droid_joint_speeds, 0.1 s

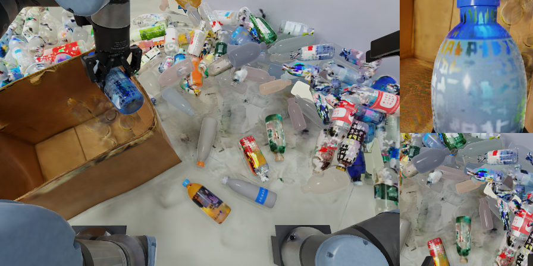R joints -71 -54 -113 -78 83 16, 372 -356 595, 43 0 -90, 2 -100 0, 88. L joints -90 -94 -97 -100 102 -44, 418 224 431, -34 20 -92, 59 -72 -38, 66. Camera 74 6 937, 38 0 -92, 0 -100 0

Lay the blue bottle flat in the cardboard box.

[0.00, 0.00, 0.00, 0.00, 0.00, 0.00, 0.00, 0.01, 0.01, 0.00, 0.01, -0.02, -0.01, 0.71]
